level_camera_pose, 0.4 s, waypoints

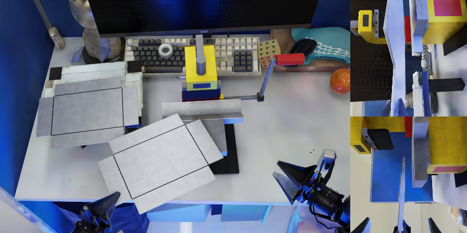R 184 841 359, -78 0 63, 0 100 0, 51. L -186 819 295, 56 6 82, -1 100 -7, 2. Camera 1011, -6 85 52, 100 7 0
R546710340422500563500600500051 L454705324556506582499600493002

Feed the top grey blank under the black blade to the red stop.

R545711340422500563500600500050 L470708337583500555499600500000
